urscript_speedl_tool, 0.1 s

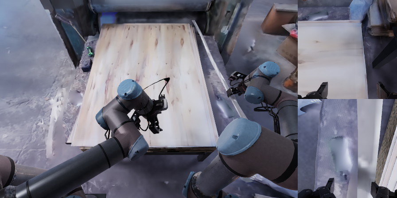R 516 821 591, -5 97 25, -99 -1 -14, 65. L 46 719 356, 39 92 5, 0 5 -100, 87. Camera 1016, -1 83 56, 100 1 0

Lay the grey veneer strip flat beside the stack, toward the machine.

speedl(in_tool([0.001, -0.002, 0.025, 0.04, 0.01, 0.16]), a=5) # right
rq_move(184) # right
speedl(in_tool([0.000, 0.000, 0.000, 0.00, 0.00, 0.00]), a=5) # left
rq_move(0) # left
